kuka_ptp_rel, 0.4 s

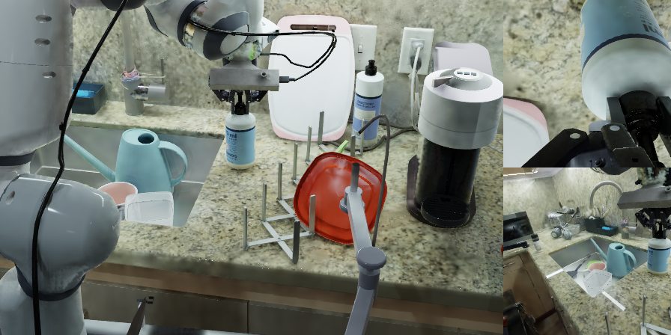R joints -10 21 -10 -112 21 148 -41, 652 -207 302, 31 3 -95, -9 100 1, 27. Camera -642 -347 965, 84 8 -53, 9 -100 0

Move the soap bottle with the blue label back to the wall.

PTP_REL {A1 4.93, A2 6.05, A3 -2.49, A4 9.79, A5 -4.65, A6 -2.10, A7 15.46}
GRIP(0.0)
